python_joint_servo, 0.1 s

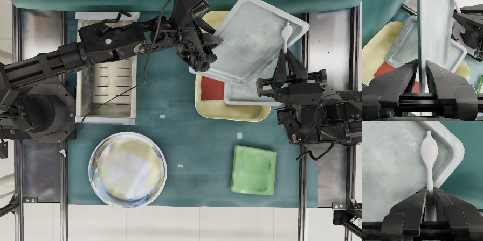R joints 12 -20 55 -81 91 115, 162 -249 269, 99 11 -10, 13 -97 18, 7. L joints 21 10 0 -17 25 -2, 187 -80 289, 19 -82 -55, -86 -41 31, 7. Camera 3 -3 859, -2 1 -100, 2 -100 -1
right.servo_j([0.208, -0.347, 0.966, -1.419, 1.583, 2.002])
right.gripper.move(0.007)
left.servo_j([0.370, 0.174, -0.005, -0.292, 0.435, -0.033])
left.gripper.move(0.007)

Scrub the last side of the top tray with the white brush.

right.servo_j([0.112, -0.416, 0.879, -1.499, 1.392, 1.579])
right.gripper.move(0.000)
left.servo_j([0.371, 0.175, -0.003, -0.294, 0.432, -0.027])
left.gripper.move(0.000)
